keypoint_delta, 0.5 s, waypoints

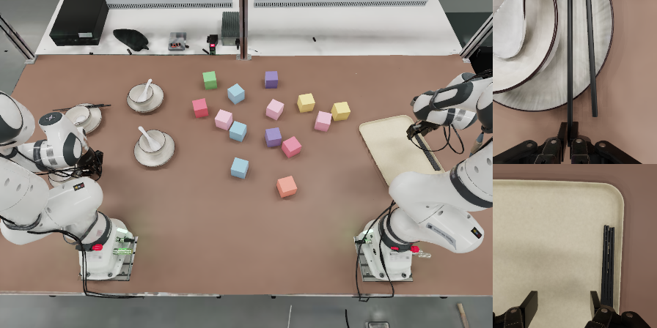R 737 1028 661, 2 100 2, 97 -3 25, 61. L -627 1083 511, -2 100 -7, 47 7 88, 5. Camera 1119, 0 89 45, 100 0 0

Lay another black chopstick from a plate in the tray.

R428470503494494494483504491 L513467510495500498500501507
